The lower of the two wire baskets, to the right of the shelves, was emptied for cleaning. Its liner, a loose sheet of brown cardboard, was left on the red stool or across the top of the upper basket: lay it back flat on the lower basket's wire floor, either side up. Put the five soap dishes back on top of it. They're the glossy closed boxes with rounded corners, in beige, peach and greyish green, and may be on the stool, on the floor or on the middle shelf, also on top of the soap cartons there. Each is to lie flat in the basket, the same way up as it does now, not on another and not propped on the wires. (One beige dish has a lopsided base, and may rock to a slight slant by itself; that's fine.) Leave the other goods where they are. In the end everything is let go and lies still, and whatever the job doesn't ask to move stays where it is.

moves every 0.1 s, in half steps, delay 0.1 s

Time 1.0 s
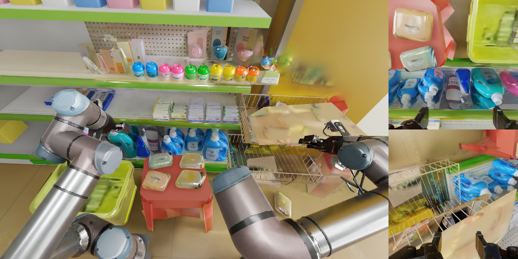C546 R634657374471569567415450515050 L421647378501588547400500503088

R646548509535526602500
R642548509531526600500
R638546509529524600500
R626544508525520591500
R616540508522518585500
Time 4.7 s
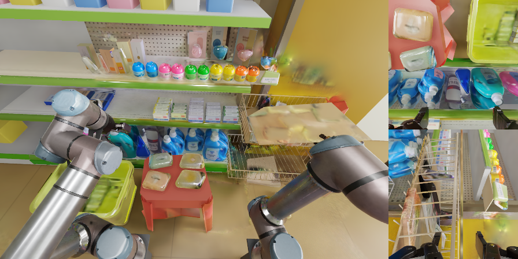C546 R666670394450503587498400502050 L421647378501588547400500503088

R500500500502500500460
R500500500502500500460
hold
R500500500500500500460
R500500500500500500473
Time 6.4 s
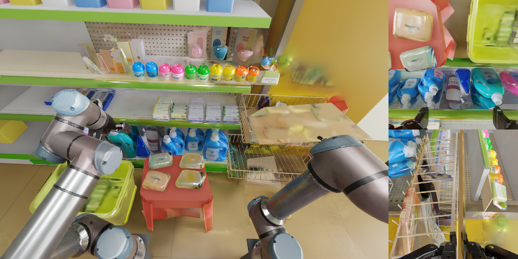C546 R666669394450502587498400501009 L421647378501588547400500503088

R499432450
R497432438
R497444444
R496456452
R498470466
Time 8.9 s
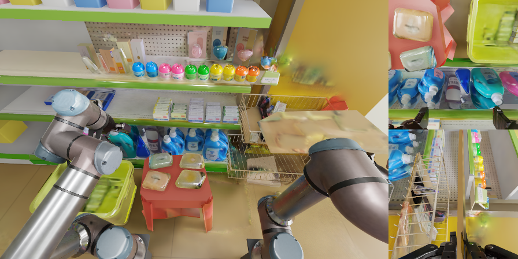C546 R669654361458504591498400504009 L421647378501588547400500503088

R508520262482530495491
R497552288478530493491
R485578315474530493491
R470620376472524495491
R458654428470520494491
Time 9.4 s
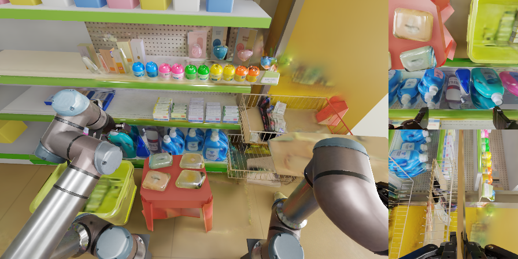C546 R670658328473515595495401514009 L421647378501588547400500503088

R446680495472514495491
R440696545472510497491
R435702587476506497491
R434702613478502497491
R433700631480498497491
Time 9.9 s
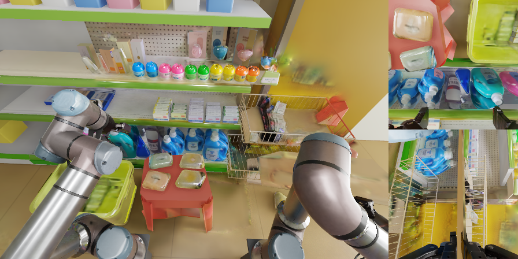C546 R662687328480531593494405530009 L421647378501588547400500503088

R435696641480496499491
R438690647482494501491
R440684651484492501491
R450664648488488505491
R457646642490484505491
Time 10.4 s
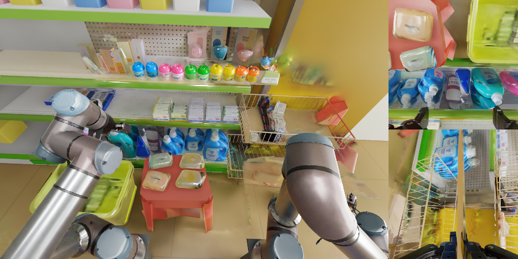C546 R654714347478539589493408539009 L421647378501588547400500503088

R475606629495478512491
R492574618499472516491
R516532609505466522491
R539498604509462528491
R542496610509472524491
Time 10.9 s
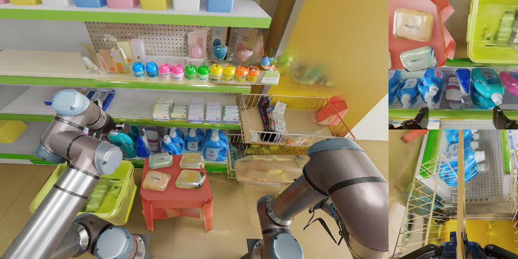C546 R652729366465539585494408540009 L421647378501588547400500503088

R538502616507484520491
R524522615503500510491
R512538611500512504491
R505550602496516500491
R497556594494516498491
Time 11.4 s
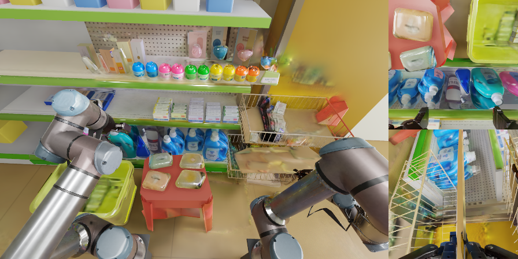C546 R657731384458534584499407537009 L421647378501588547400500503088

R496562588492512498491
R494566586490508499491
R495574590488506499491
R497584594486504501491
R499586596484502501491
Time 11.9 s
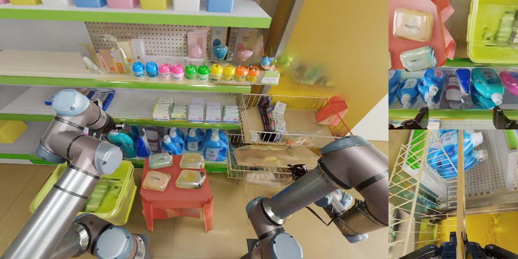C546 R657740396462539584500409542009 L421647378501588547400500503088

R499586596480500501491
R499578590478500503491
R498570584476500503491
R498560576474500503491
R498554572472500503491
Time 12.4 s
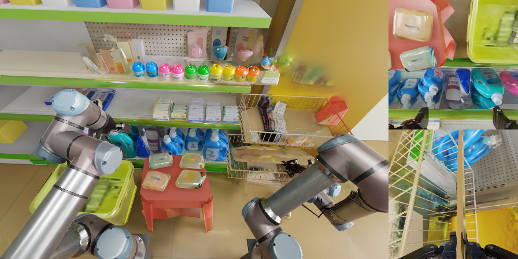C546 R658751409462547580501414551009 L421647378501588547400500503088

R499548564470500502491
R499544558470500502491
R500540538464500502491
R499538520458500504491
R496538502452500504490
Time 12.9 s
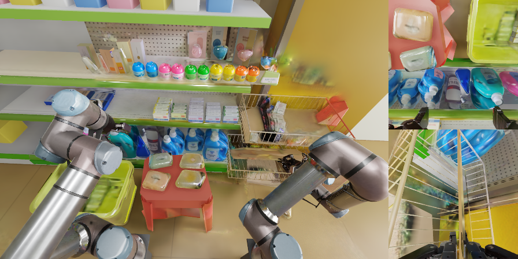C546 R658758419462558572502423564010 L421647378501588547400500503088

R496536492450500503489
R497528488456500502488
R497524488464500502487
R497516490476500501486
R496510494484500501485
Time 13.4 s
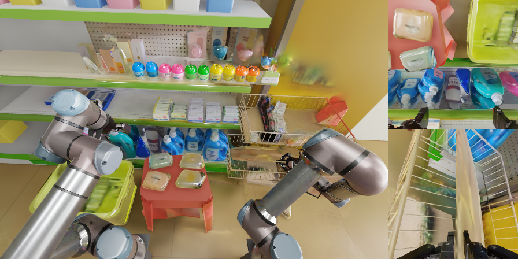C546 R658763418461572557503439579015 L421647378501588547400500503088

R498506496492500500485
R498504498
hold
hold
hold
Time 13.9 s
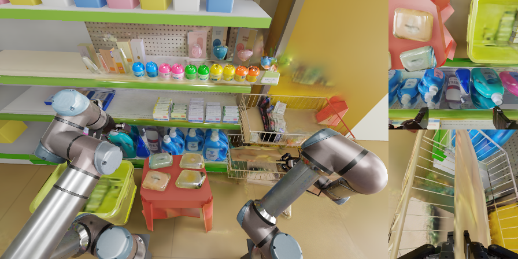C546 R658764417461575553503443582015 L421647378501588547400500503088

hold
R499494490500500500524
R497486478500500500524
R496472454500500500524
R499458432500500502524
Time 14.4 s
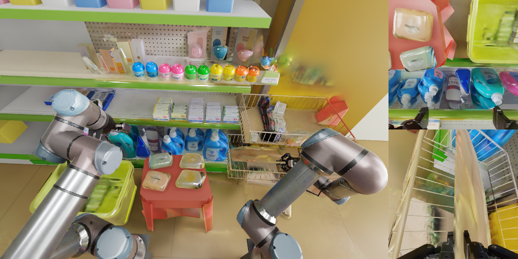C546 R657763417461575553502444582017 L421647378501588547400500503088

R505444402500500502522
R510434378500502502507
R517454363498512504500
R523476357494522508500
R531518355487542515500
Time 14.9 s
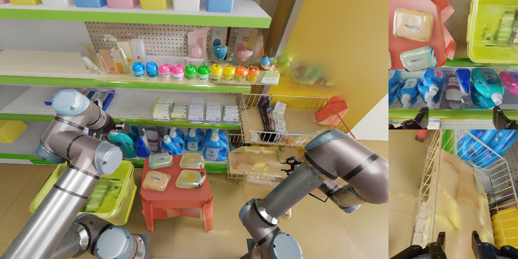C546 R658756402461575553504444583039 L421647378501588547400500503088

R535554354483558523500
R542586352480574531500
R546608348478584535500
R546632348476592539500
R546646348476596539500
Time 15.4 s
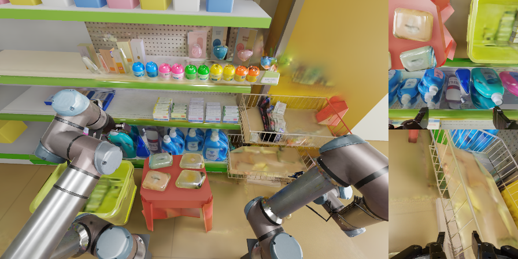C546 R665766378470576557540456580039 L421647378501588547400500503088

R546660352476598539500
R543670356476598539500
R543676364476596541500
R541676372476594541500
R538666386480586539500
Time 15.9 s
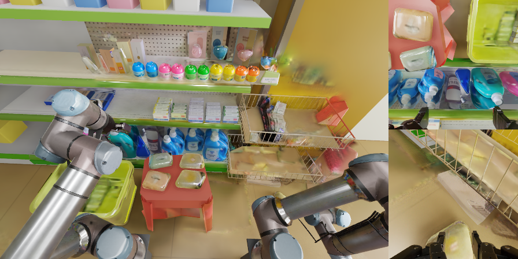C546 R672788358483579559578475557039 L421647378501588547400500503088

R535654398482578535500
R530632413484566529500
R526614427487556525500
R519588445491542520500
R514566459493532516500
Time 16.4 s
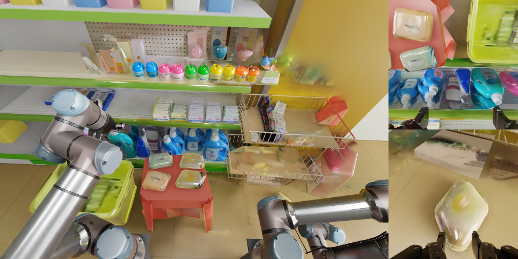C546 R677810343491582556597494524039 L421647378501588547400500503088

R509544472495522510500
R505526484498514506500
R502514492500508504500
R502508496
R500504498
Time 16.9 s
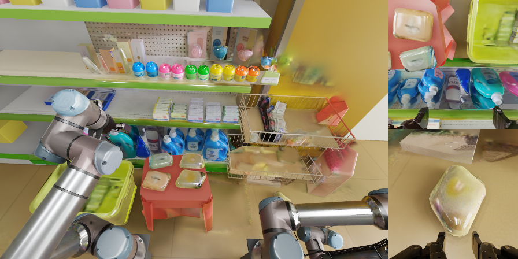C546 R678816339493583555599500512039 L421647378501588547400500503088

hold
hold
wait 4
R500510506500498498540
R499520510500498498540
R497548526500496498540
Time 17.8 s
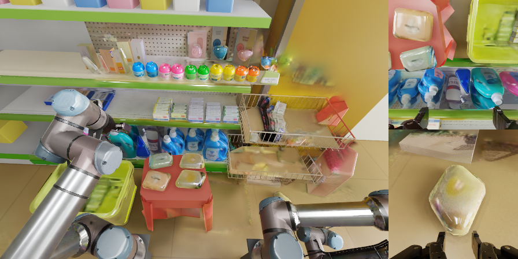C546 R678817339493583556599500512039 L421647378501588547400500503088

R494572538500496500540
R493588552500494500539
R491598562500494500525
R489582568500496500511
R488566571500496500508
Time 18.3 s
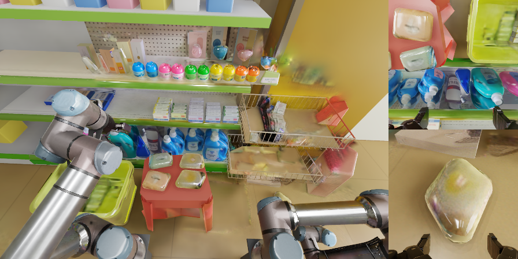C546 R677827345492583556599500514081 L421647378501588547400500503088

R489544564
R491526556
R494514538
R497508524
R497504514
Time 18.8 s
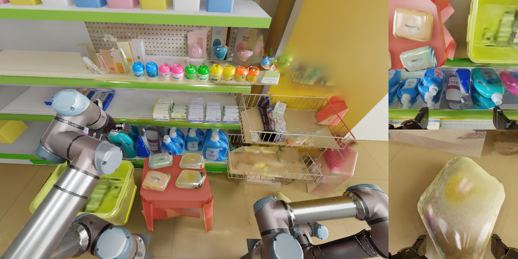C546 R676834353491583556599500515087 L421647378501588547400500503088

R500502508
R500500504
hold
hold
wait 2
R500500500498500500480
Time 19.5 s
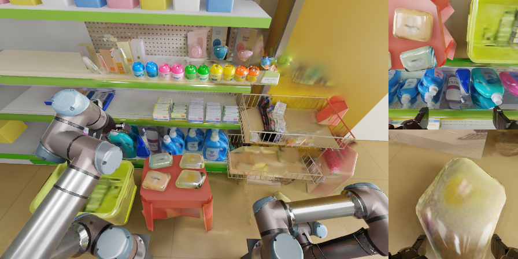C546 R676834355491583556599500515087 L421647378501588547400500503088

R500500500498500500480
R500500500498500500480
hold
R502500498500500500483
R502500498500500500483
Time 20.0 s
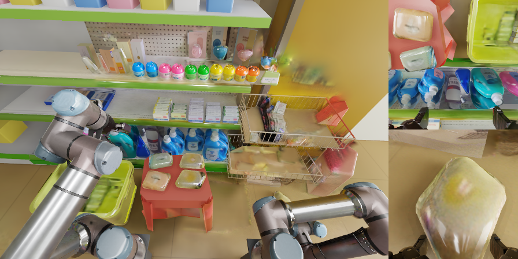C546 R676835355491583555599500515085 L421647378501588547400500503088

R500500498500500500483
R500500500
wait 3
R500490500
R500480500
R500452494
R499430490
R499408480
R497396472
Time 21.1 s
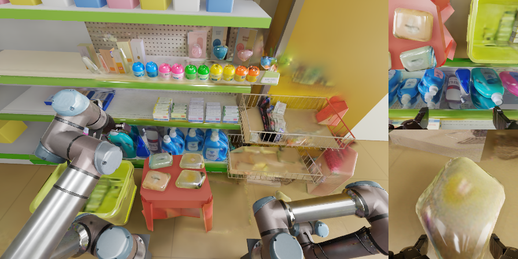C546 R676830354491583555599500515084 L421647378501588547400500503088

R498400468
R498406468
R497426474
R497442478
R497462486
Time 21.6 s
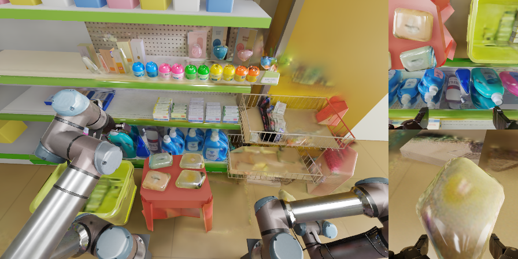C546 R676816350491583555599500515083 L421647378501588547400500503088

R498478492
R498488496
R498494498
hold
hold
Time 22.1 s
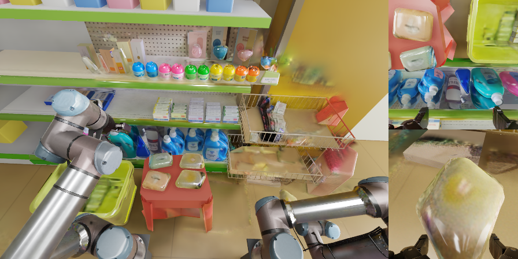C546 R676812349491583555599500515083 L421647378501588547400500503088

hold
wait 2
R496488500502496498490 L508510498498496498460
R490476499504492498490 L514518497494490496460
R474444499506480496490 L537544490487478489460
R460418498510470497490 L553566485481466485490
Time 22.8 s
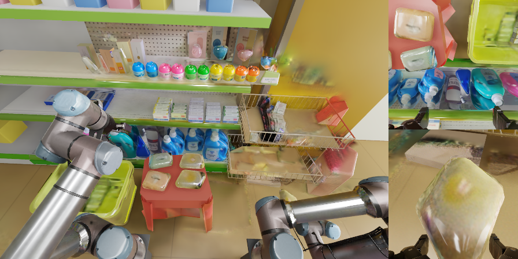C546 R675811348491583555599500517083 L422647378501588547400501501079

R440378507516456495490 L581600476471448478469
R425346514520446493490 L604626469465434474485
R412324538528438491490 L624644462459420472493
R405310559534434492490 L640656455457412474493
R403314591540434494490 L651660450457406476500
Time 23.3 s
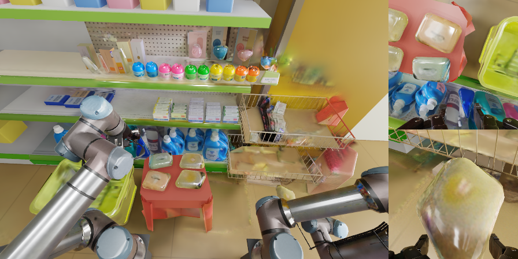C546 R667792350480578559592495539083 L434662374501594534404511473041

R406320617544438496490 L659660444457404480500
R414336648548444500490 L659654438461404484500
R423352670550450503490 L659648436465404486500
R432372691552460505490 L649634438468410490500
R441390707552466507490 L639624439474414493500
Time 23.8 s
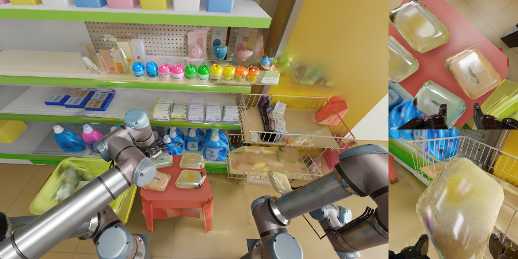C546 R653767368461564566576481563083 L458685366501599513430510429040

R445408717550472509490 L621606446478426497500
R447424724546476508490 L603590453482436499500
R438446727536478510490 L580568464486452499500
R430462729528480509490 L560552471490464499500
R417498714506484506490 L539534482494476500500
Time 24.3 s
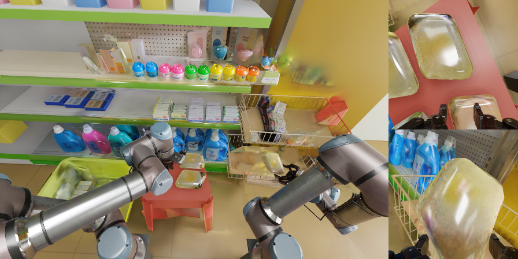C546 R645754400449546573567468567083 L475700359500600502461502408040

R406528697488486505490 L523520487496486500500
R394574655460492498490 L512512493498492500500
R388610616436498491490 L506506496
R390636577423506482490 L504504498
R395650551415512476490
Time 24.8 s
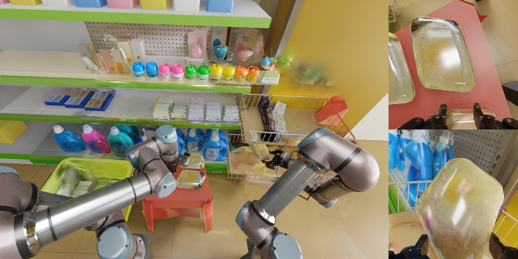C546 R632759427444553564563476574083 L479703357500600500469500405040

R408648535423516474490
R419642526433516475490
R435626523453512480490
R449610523469510484490
R463588520482506491490
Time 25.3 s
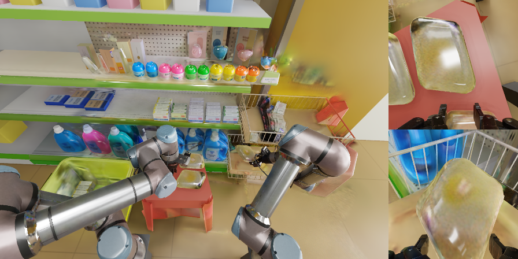C546 R618780433455579542566497575083 L479704357500600500469500405040

R473570517490504495490
R481546511
R490530507
R494518506
R496510504
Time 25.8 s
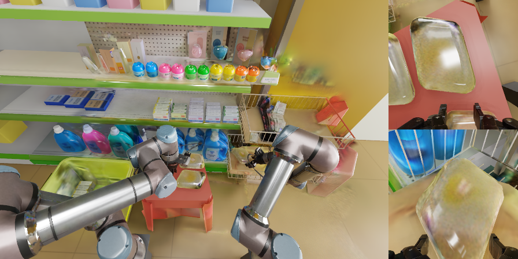C546 R614790435458582538568500574083 L479704357500600500469500405040

R498506502
R498504502
hold
hold
hold
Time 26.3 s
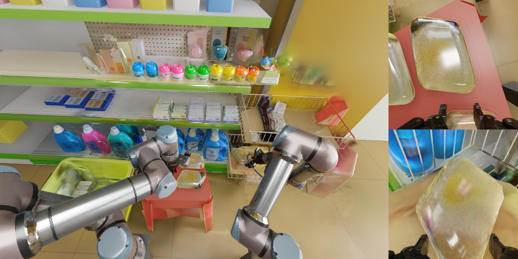C546 R614791435458583538568500574083 L479704357500600500469500405040

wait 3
R500500498500500500514 L500512500
R500500498500500500505 L500524500
R506488494500500500505 L498548500
R513476489500500500505 L498572498
R525442475504498502505 L500582498
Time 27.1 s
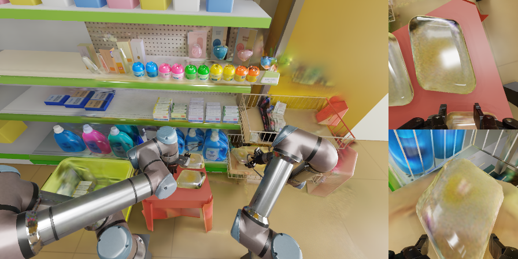C546 R614791435458583538568500574085 L479706357500600500469500405040

R538410466508496504500 L500584498
R538370458529488516500 L514568499
R536338454549480527500 L528548499
R515324443567468529500 L546530500
R493318432577460528500 L562518501
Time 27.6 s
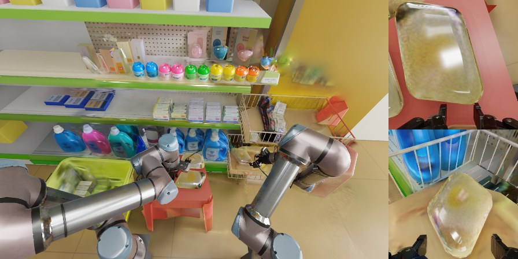C546 R618777430452576543564497577087 L480717357500600500469500405040

R457332410579450516500 L572510502
R425346394580444502500 L580504502
R392366374579438488500 L582502502
R367380361577434478500 L584500502
R349394352576432472500 L574500502
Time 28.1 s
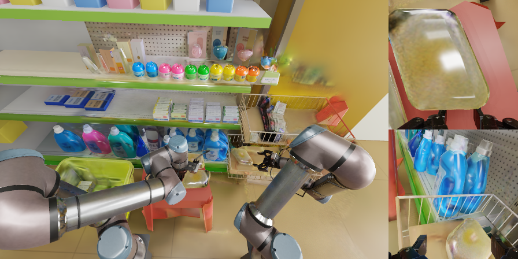C546 R611753416434553553542468585087 L490718357500600500469500405040

R336404345576430468500 L562500501
R330410341576428468500 L534492502
R328412339578426470500 L508484500
R332412339579426474500 L492452500
R336410341579426480500 L480422499
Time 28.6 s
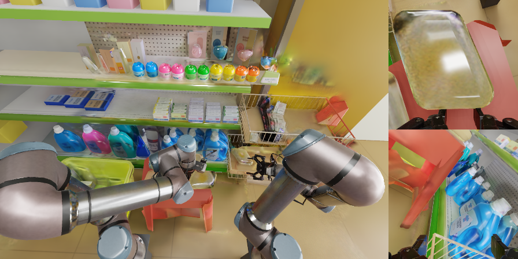C546 R587738393423545545504432574087 L498717357500600500469500405040

R344406344579426488500 L460408500500498500500
R348404348578426494500 L444404499
R361406359574432502500 L404428497500494500500
R373410367570436508500 L370452497500494500500
R394420386560444509500 L334474496500492500500
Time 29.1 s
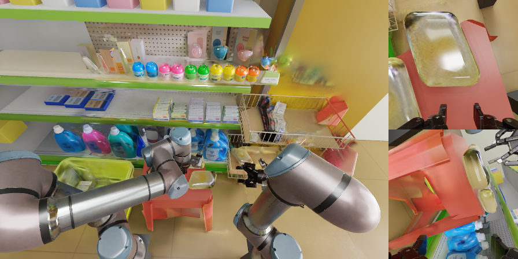C546 R564724371411535529477410537087 L491705357500600500470500405040

R409430401552452511500 L308490494500492500500
R432446424540464510500 L292500493500490500500
R449458443532472508500 L286504493500490500500
R468472464520482507500 L296504494500490500500
R481482479512490505500 L310504492500492500500
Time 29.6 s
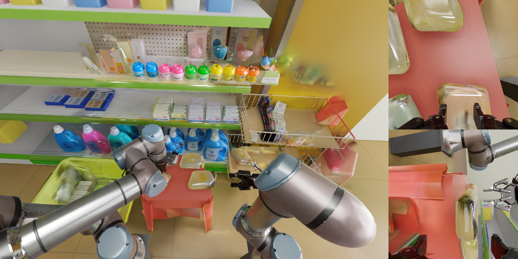C546 R551715357404525515476403507087 L463703357500600500475500403040

R491490490506494502500 L336504492500492500500
R496494496 L360504493500494500500
L392504495
L418504496
L446504497
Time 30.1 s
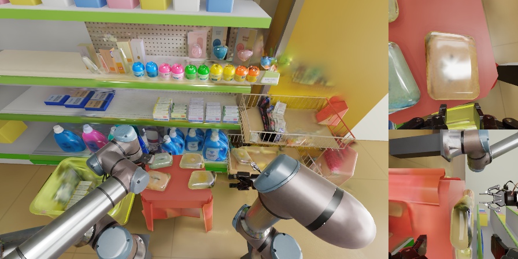C546 R549713355403523512478403503087 L439703357500600500478500402040

L468502498
L484502497
L492502498
L496502498
hold
